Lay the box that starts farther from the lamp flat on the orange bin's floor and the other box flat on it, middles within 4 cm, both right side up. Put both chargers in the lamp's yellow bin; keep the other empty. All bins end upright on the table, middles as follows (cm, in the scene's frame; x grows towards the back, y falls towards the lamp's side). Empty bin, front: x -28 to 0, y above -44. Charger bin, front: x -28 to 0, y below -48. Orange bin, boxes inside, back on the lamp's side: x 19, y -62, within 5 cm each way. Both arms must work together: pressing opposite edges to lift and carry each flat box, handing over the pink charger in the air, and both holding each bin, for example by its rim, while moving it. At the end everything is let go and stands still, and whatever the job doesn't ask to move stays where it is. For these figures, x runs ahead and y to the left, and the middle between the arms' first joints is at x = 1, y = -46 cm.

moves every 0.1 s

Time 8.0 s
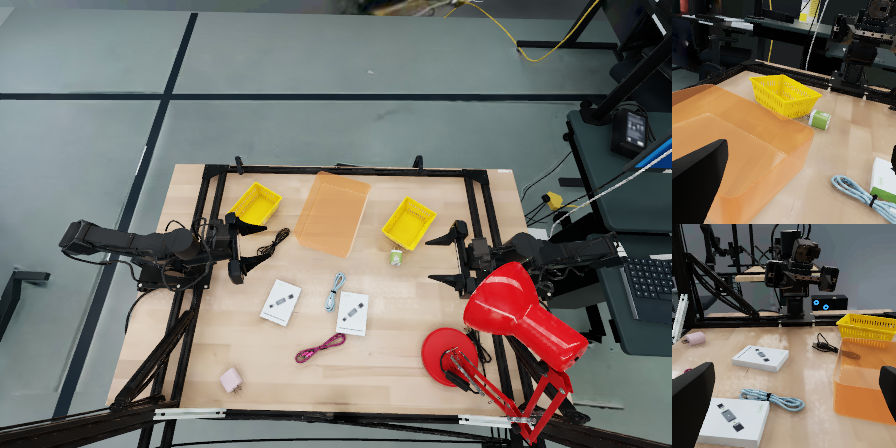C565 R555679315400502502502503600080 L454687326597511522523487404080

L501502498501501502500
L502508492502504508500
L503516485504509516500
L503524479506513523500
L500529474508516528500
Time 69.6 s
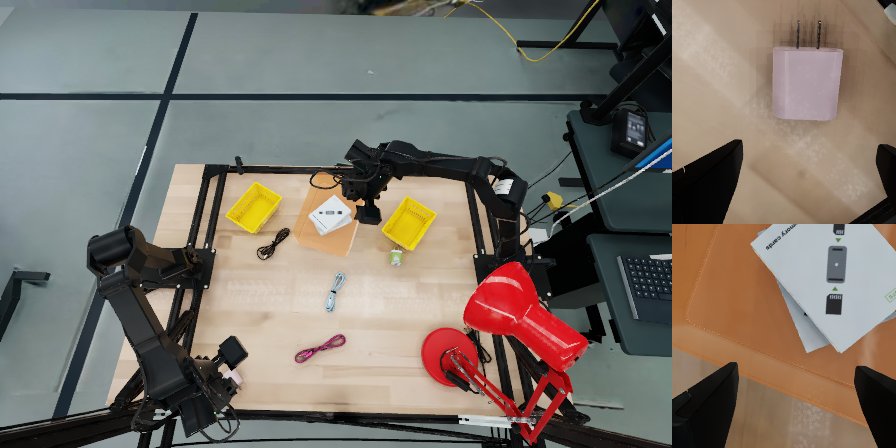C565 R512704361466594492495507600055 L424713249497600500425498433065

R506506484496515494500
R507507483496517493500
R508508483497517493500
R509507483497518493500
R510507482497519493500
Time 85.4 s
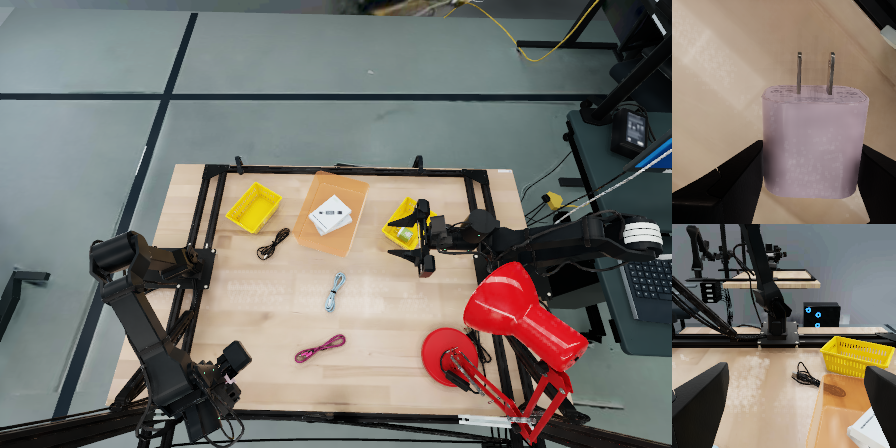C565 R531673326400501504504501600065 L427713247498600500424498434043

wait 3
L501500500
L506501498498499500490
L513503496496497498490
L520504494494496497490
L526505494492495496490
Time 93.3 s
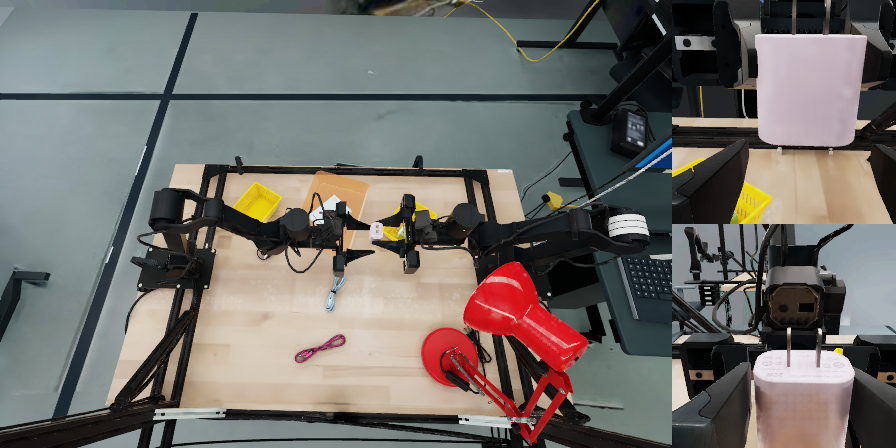C565 R521667327400501503503501600042 L521680325600502495495501400060

R501495500
R501495500
R501495500
R501495499
R501495499
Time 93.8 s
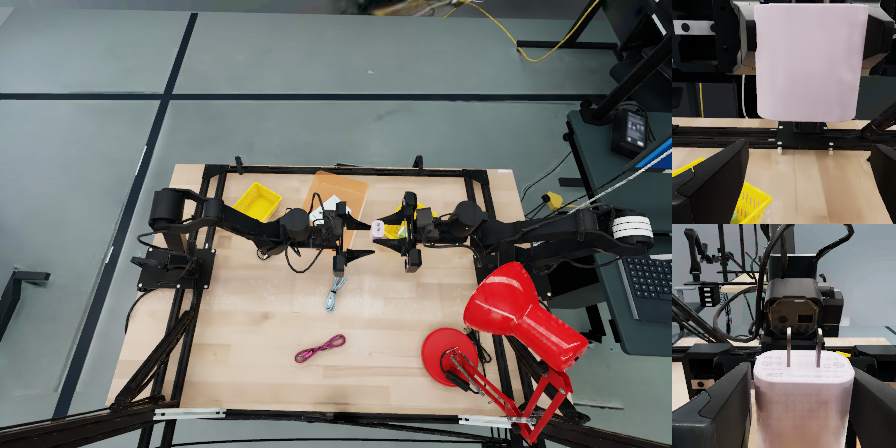C565 R522665327400501504504501600042 L521680325600502495495501400060

R501495500
R501496500
R501495500
R501495499
R501496499
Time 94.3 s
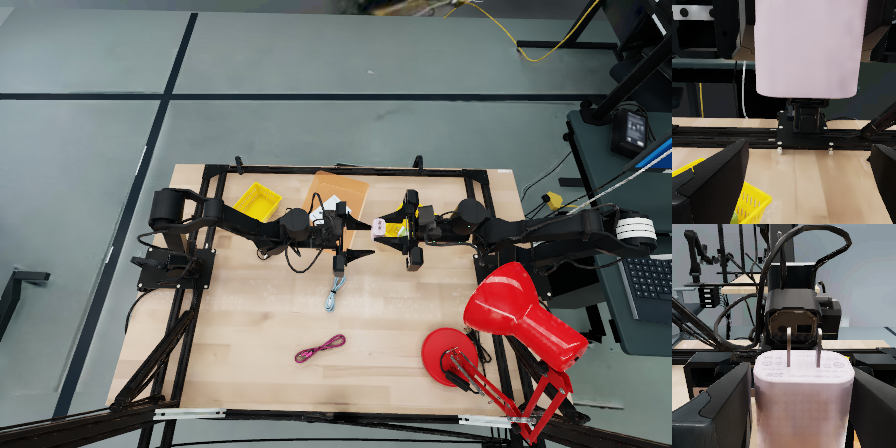C565 R522662327400501504504501600042 L521680325600502495495501400060

hold
hold
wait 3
R497500503501501498490
R490503511505502494490
R482506523509504489490
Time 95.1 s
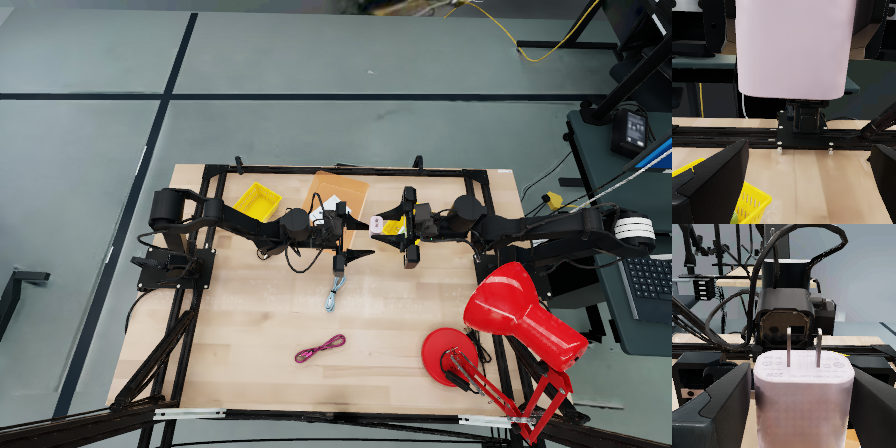C565 R519663330400506506506496600042 L521680325600502495495501400060

R477510533513505484490
R477511538514504481490
R480513540513504480490
R484512537511502481490
R489511531508501485490
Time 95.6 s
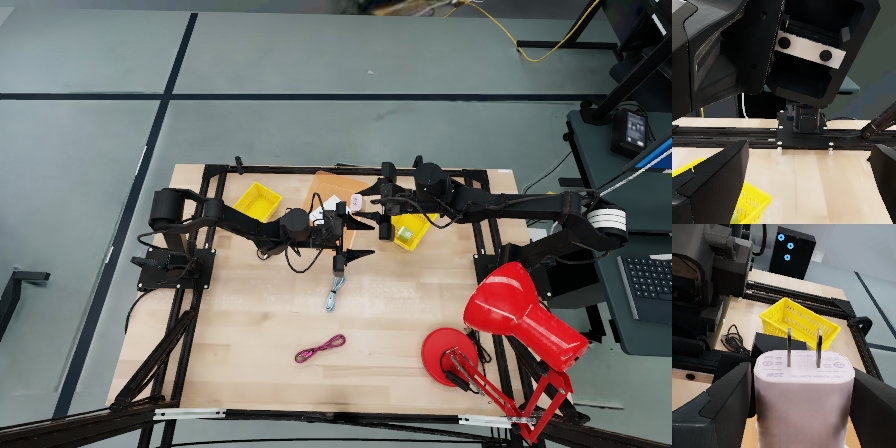C565 R509668348407534515505472596042 L521680325600502495495501400060

R494508519505500490490
R498503508502500496490
hold
hold
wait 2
R501503501501500498490
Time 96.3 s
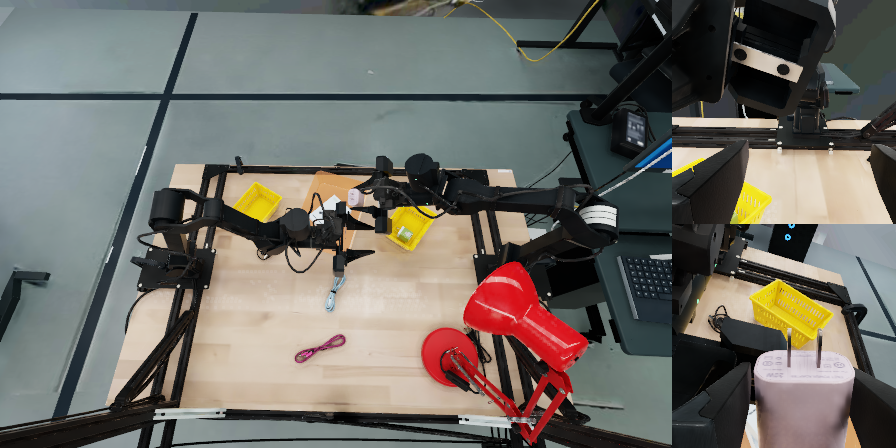C565 R508670351409539516503469595042 L521680325600502495495501400060

R503510504503500495490
R506518508505500490490
R510527512507499484490
R516533514509498479490
R521537515510496476490
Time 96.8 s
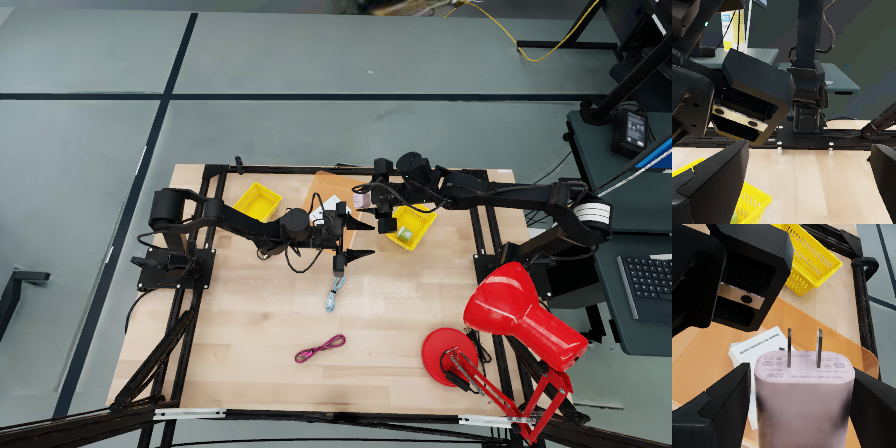C565 R514682356421558519492459591042 L521680325600502495495501400060

R527540514510494473490
R533539512509492471490
R538538510507489469490
R542535507505486469490
R544530504503485469490
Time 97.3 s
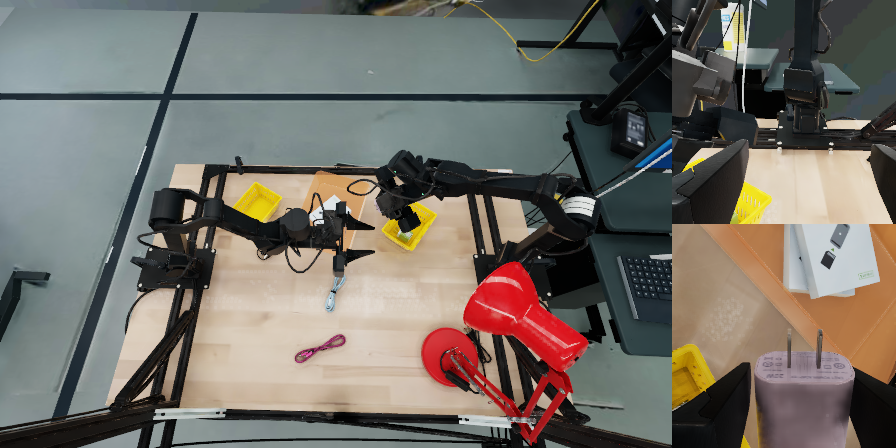C565 R532700361455588516454462580042 L521680325600502495495501400060

R545525501500484471490
R544520499498484473490
R541514497496484476490
R535509496495485480490
R530506495495488484490
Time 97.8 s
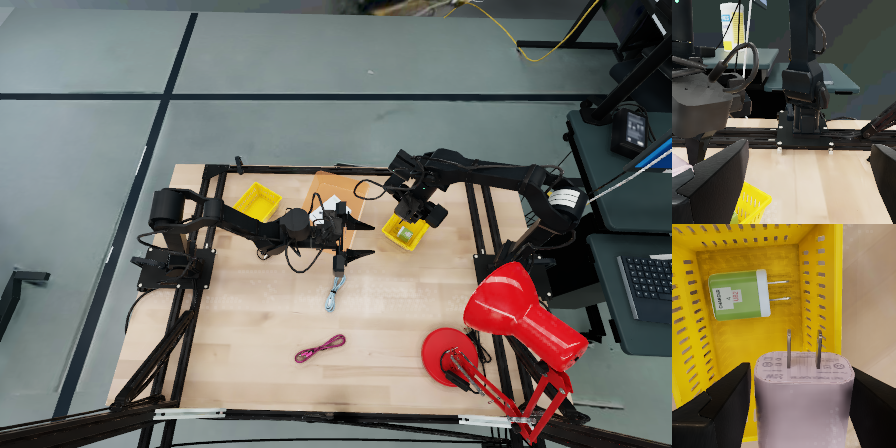C565 R553707361492600504423491564042 L521680325600502495495501400060

R522503497496491489490
R513501497497495494490
R505500498499498497490
hold
hold
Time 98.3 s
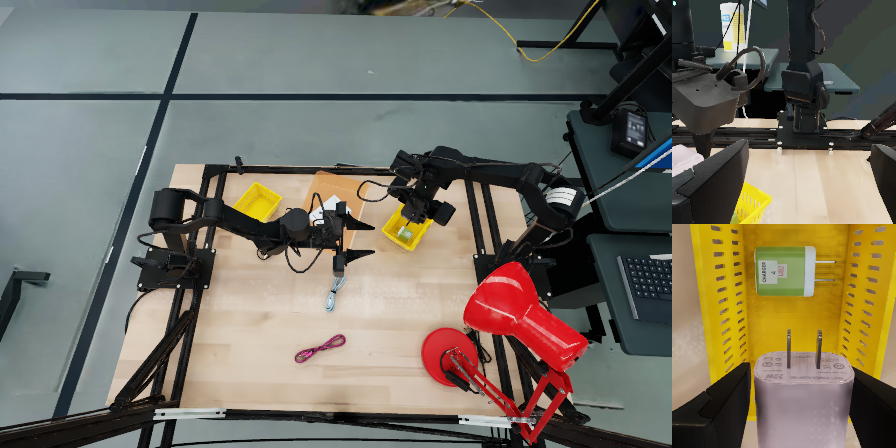C565 R558707360500600501419499559042 L521680325600502495495501400060

hold
hold
R500507501
R500515500
R500522500
R499524500
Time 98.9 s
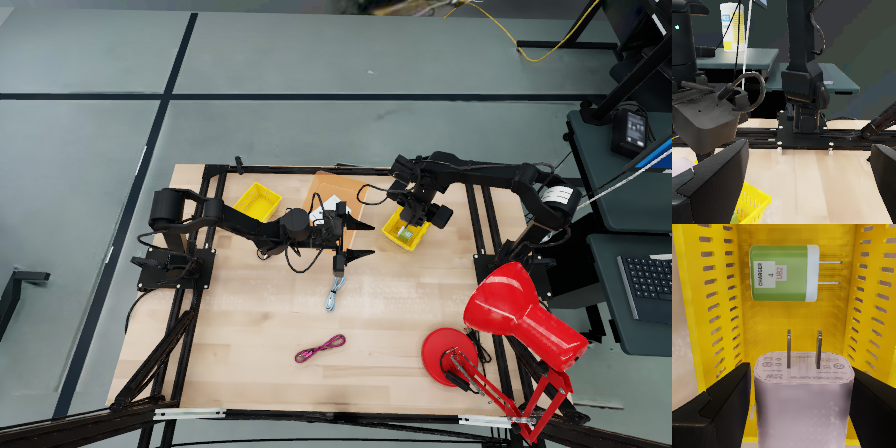C565 R558713360500600501419499559042 L521680325600502495495501400060

R499526500
R499526500
R500522500
R500519500
R500512500
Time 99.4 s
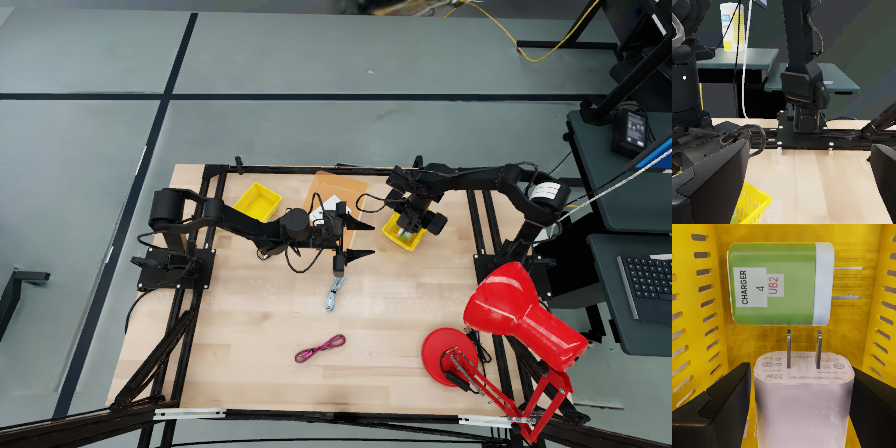C565 R557724360500600501419499559042 L521680325600502495495501400060

R500506500
R500501500500500501514
R500501500500500500508
R500501499500500500505
hold
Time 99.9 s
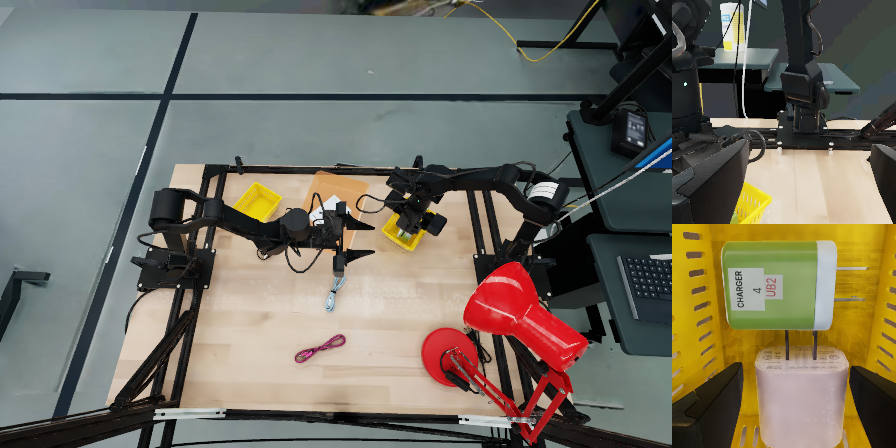C565 R558725360500600501419499559050 L521680325600502495495501400060

hold
hold
hold
R500488500
R500476500
R500467500
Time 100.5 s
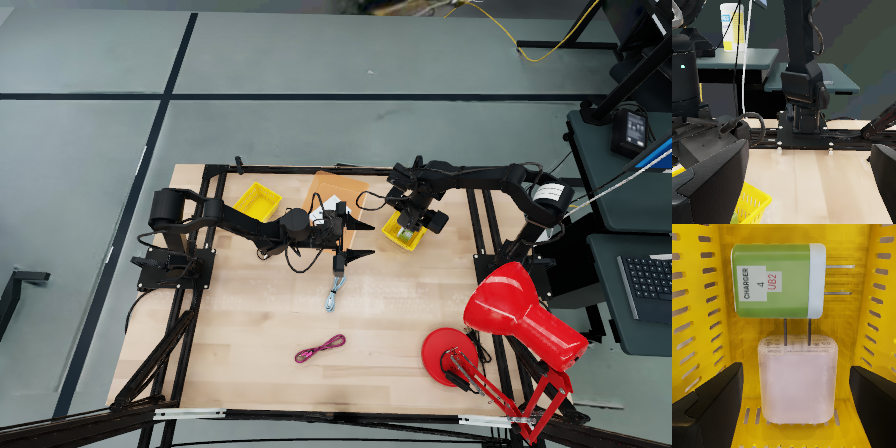C565 R557719360499600501419499559050 L521680325600502495495501400060

R501465499
R501464500500500500479
R501465500500500500479
R501480500500500500488
R500493500
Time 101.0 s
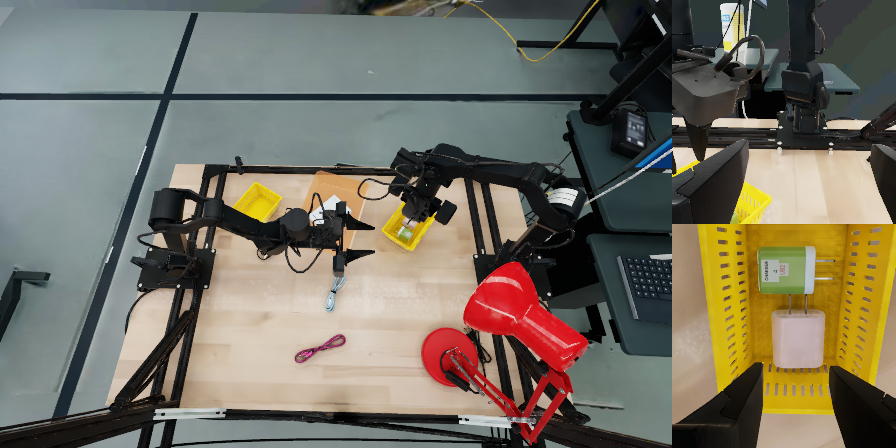C565 R558705360500600501419499559030 L521680325600502495495501400060

hold
hold
hold
R502501499498500502500 L503504503502502503500
R504501498497500503500 L507509505504505506500
R504501498498500502500 L506507505503504505500
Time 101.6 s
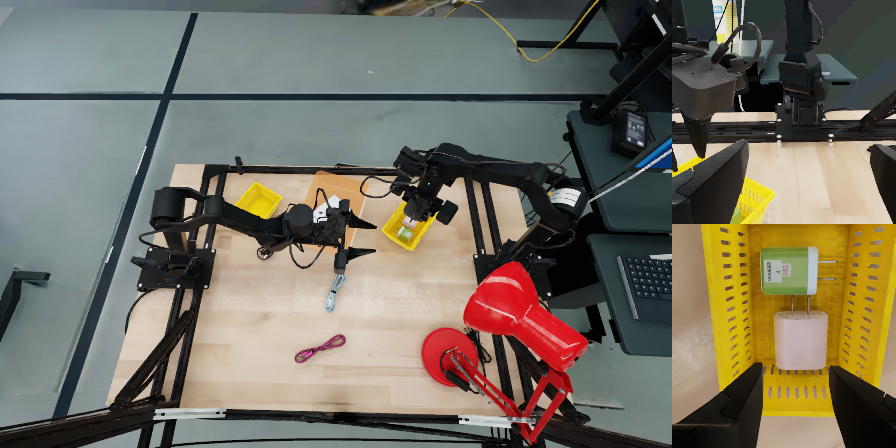C565 R559705360497600499419499559030 L523682327599507491491504400060

R503500499499499503500 L505508504503504505494
R504500498498499504500 L507509505504504506494
R505501498497500504500 L509511507505505508500
R504500499497500503500 L506510505504504506500
R504500499497499503500 L506509505504504506495
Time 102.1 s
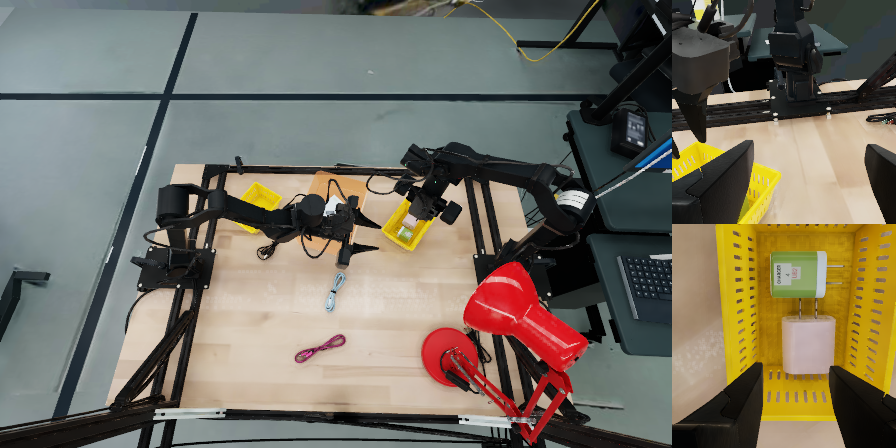C565 R561705359492600494419497559030 L526686329597518485483508402053

R505500498498499504500 L508511506505505507495
R506501497497499504500 L509511506505506508500
R504501498498500503500 L506509505504505506500
R504501499498500503500 L506509505504504506500
R504501499497500504500 L507510506505505507500
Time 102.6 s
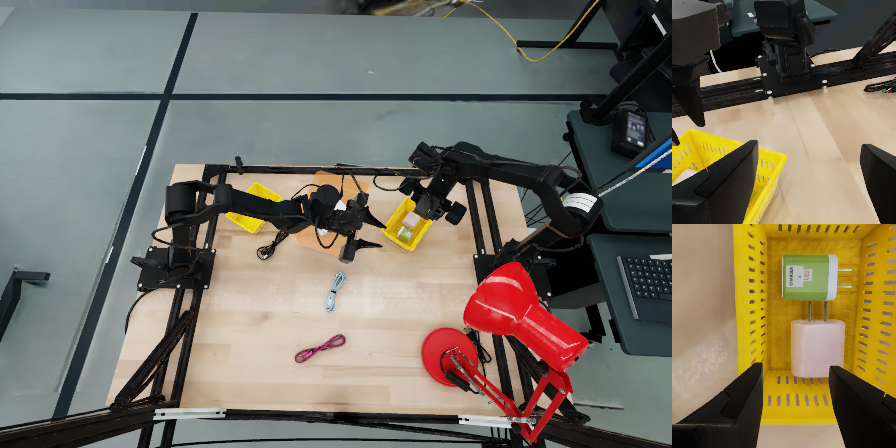C565 R563706358486599490419495559030 L529691332593530478473512404050

R505500498497500505500 L508511507505505508500
R504500498498499504500 L507510505504505506500
R504500498498499503500 L507509506504504506491
R505500498497500504500 L507510506504505507491
R505501498497500504500 L508511507505506508495
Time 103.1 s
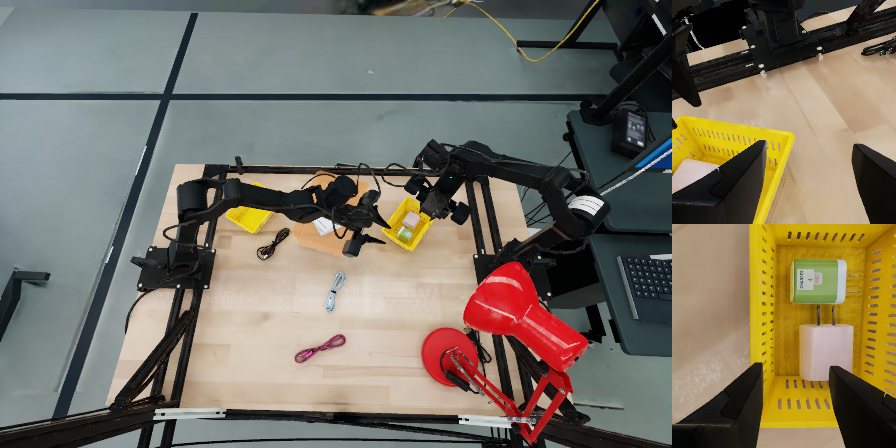C565 R565706357479597485420492559030 L532696335586543473463515408042

R504501499498499503500 L506510505504505506500
R504501499498499503500 L506509506504504506500
R504500498498500503500 L506508506504504506500
R504500498497500503500 L506508505503504506500
R504500498498499503500 L505509504503504506500
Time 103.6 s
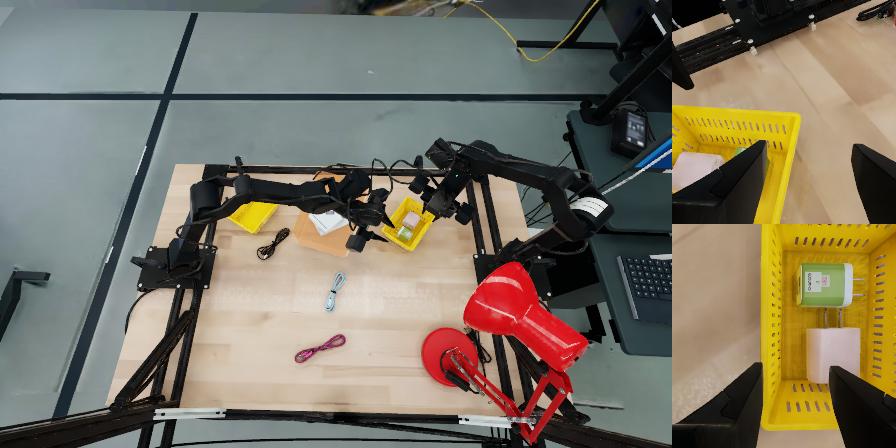C565 R567706357474595481420490559030 L535700338579554469454517413041

R503500499498499503500 L505507504503503505500
R503501499 L504505504503503504491
R503500499499500502500 L504505504503503503491
R503501499498500502500 L504506504502502504495
R502500499 L504506503502502504500
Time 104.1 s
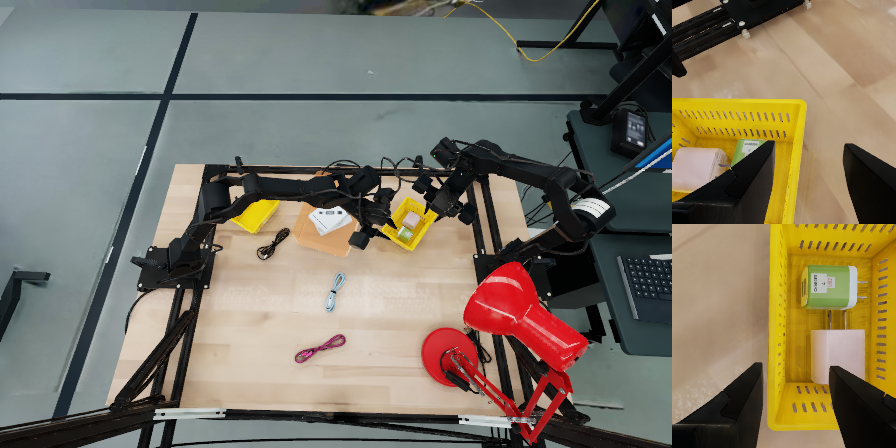C565 R569706357470593478420488558030 L537703340573560468449516416033

R502500499499500502500 L503505502502502503500
R502500499 L503504502502502503500
R502500499499500502500 L503505502502502503500
R502500499 L502505503502502503500
R501500499499500501500 L502504502
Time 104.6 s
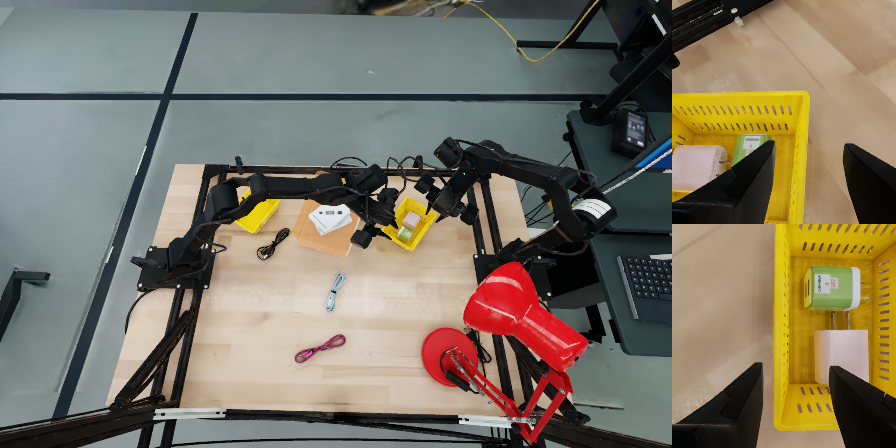C565 R570706356468592477420487559030 L538705341569565467445517418033

R502500499499499501500 L502503503501501502500
R502500499499499502500 L502503503501501502500
R502500499 L502504503502502503500
R501501499499500501500 L503504503502502503500
R501500499499500502500 L503504502502502503500
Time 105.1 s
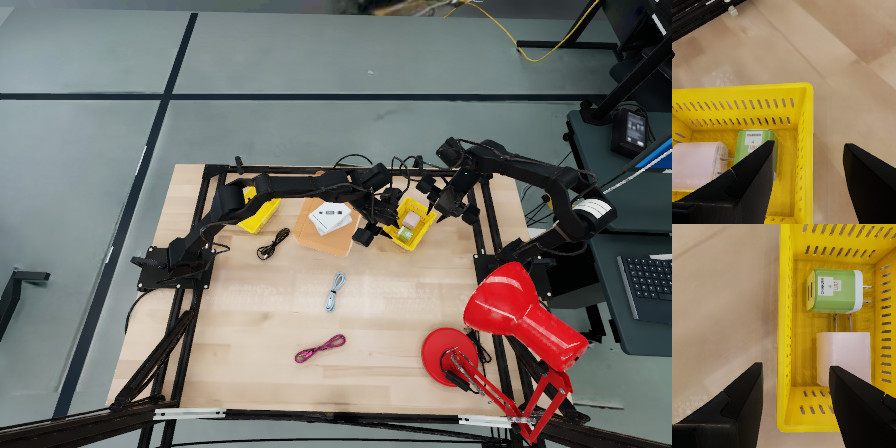C565 R570707356466591475420486558030 L539706342565568466442516420033

R502500499 L503505502501502502500
L502503502501501502500
L501502501
hold
hold
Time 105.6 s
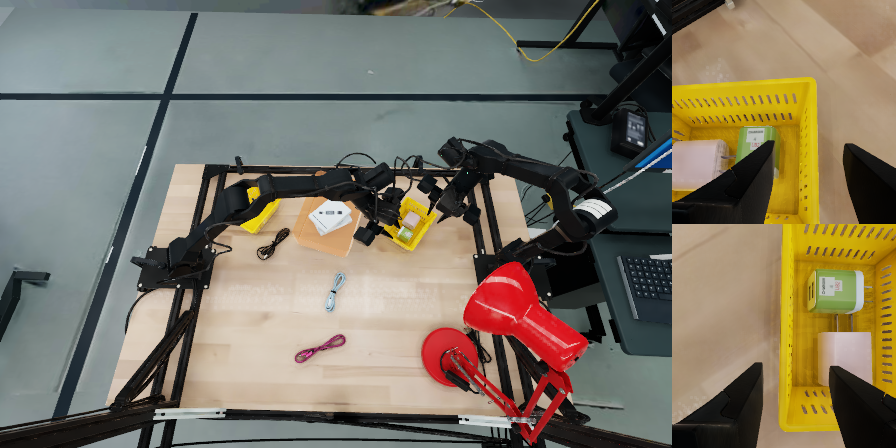C565 R571707356465590475420486558030 L540707343563570466440516421033

hold
R500505499499500500500 L501505499
R499508499 L502509499
R499510498 L502510499
R499507499 L501506500
R499507498 L501506500
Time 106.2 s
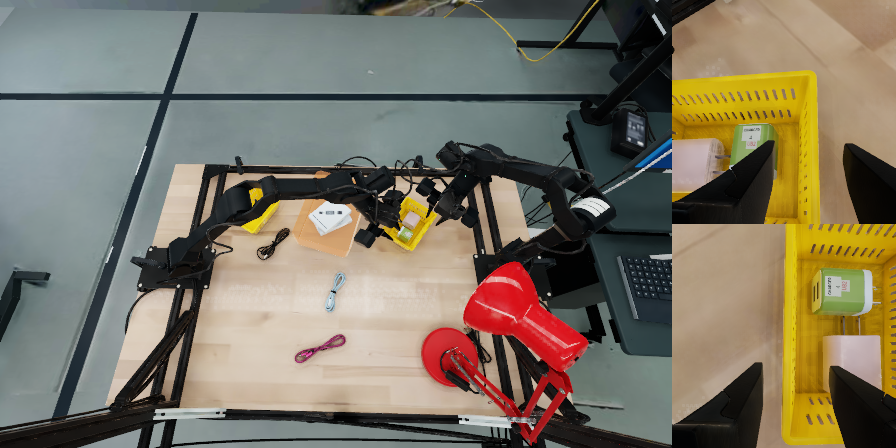C565 R570710355465590474420486558030 L540710343563570466440516421033

R500507499 L501506499500501500500
R499507500 L501508499
R499506500 L501507500
R500506499 L501506500
R500506499 L501506500
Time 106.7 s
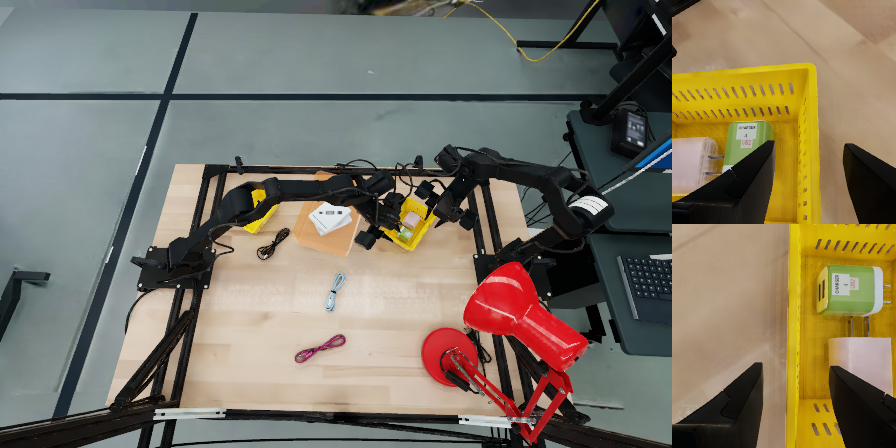C565 R570713355465590474420486558030 L541713342563570466440516422033

R499505499 L501505499
R499505499 L501506500
R500504500 L501503499
R500504500 L500504500
R500504500 L501504500
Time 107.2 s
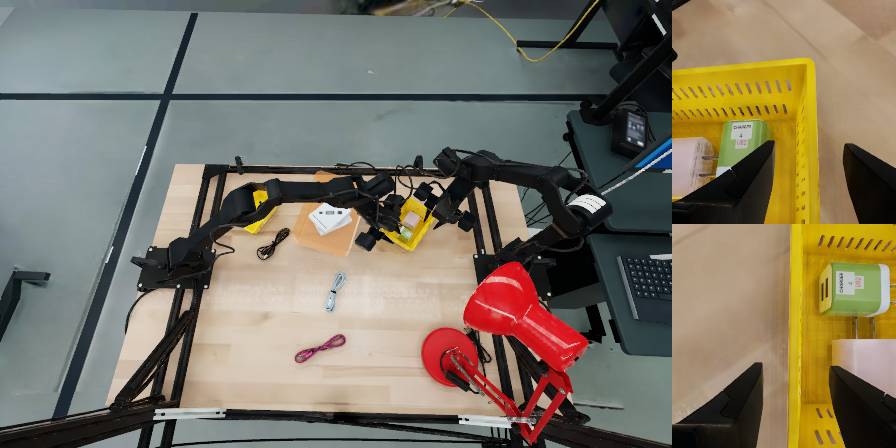C565 R570715355465590474420486558030 L541715342563570466440516422033

R499505500 L501504500
R499505500 L501505500
R499505500 L501504499
R500504499 L501504500
R500504499 L501503500
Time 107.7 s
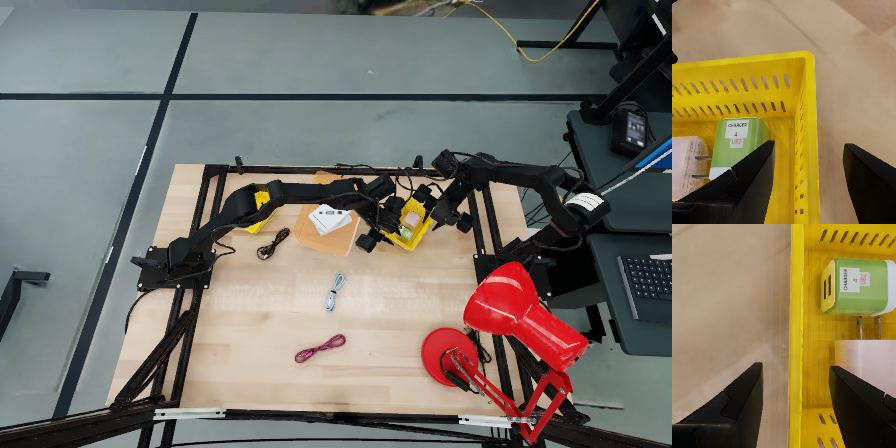C565 R570717354465590474420486558030 L542718342562570466439516422033

R500503499 L501503501
R500502500500501500470 L500502500500500500467
R500501500500501500470 L500501500500500500467
R500501500500501500483 L500501500500500500481
R500500500500500500494 L500499500500500499494
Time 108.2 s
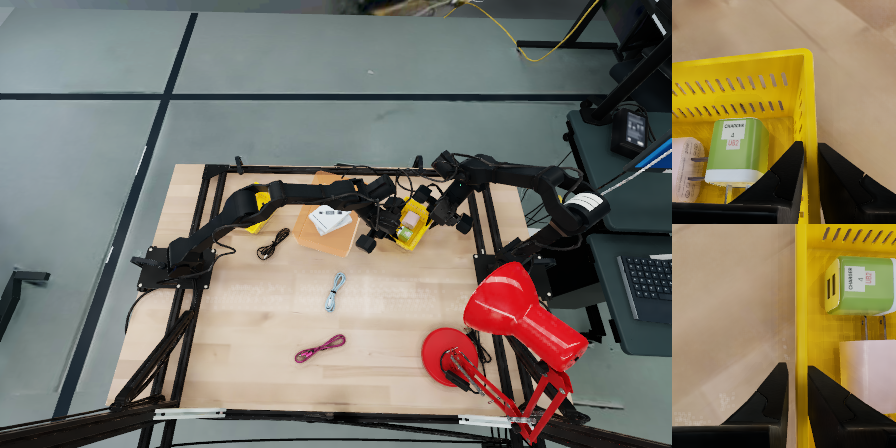C565 R570718354465590474420486559006 L542718342562570466439516422007

R500500500500500500494 L500499500500500500494
R500500500500500500494 L500500501500500500494
hold
hold
hold
